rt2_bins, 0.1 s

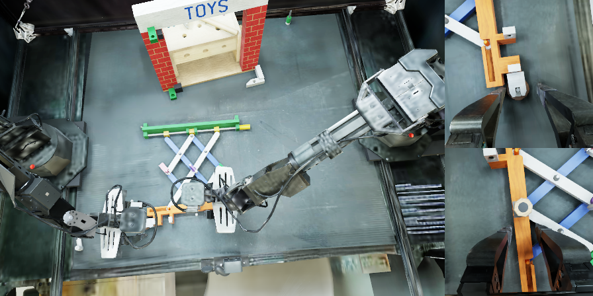R -172 52 22, 4 50 -87, 100 -7 0, 29. L -208 219 19, -5 -50 -86, -100 7 1, 39. Camera -290 14 818, 32 -2 -95, -8 -100 -1

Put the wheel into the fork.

0 128 128 128 128 128 128 133 128 128 128 128 128 128 91
